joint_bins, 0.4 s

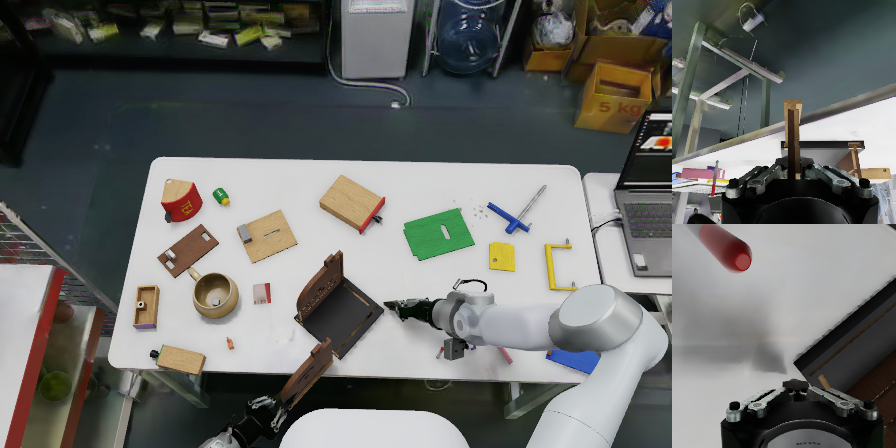R joints -149 -57 58 85 -45 -10 16, 516 -96 18, 37 60 -71, -35 79 50, 0. L joints 88 -25 9 -120 149 5 14, 290 112 65, 66 -56 -50, 65 76 0, 12. Camera 48 -13 1338, 46 3 -89, 3 -100 -2

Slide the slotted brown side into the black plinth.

123 123 130 123 130 127 127 0 123 130 135 128 126 129 131 0
